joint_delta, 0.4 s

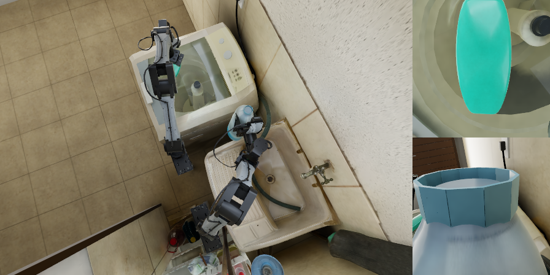R joints 37 119 59 53 -41 3, 349 215 330, 20 98 -8, 97 -21 -13, 77. L joints 74 144 127 -69 0 24, 136 672 199, 1 7 -100, 77 -64 -3, 93. Camera 80 9 1233, 8 19 -98, 93 -37 0

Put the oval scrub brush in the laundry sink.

R396468489596371524463 L493534488548498490499
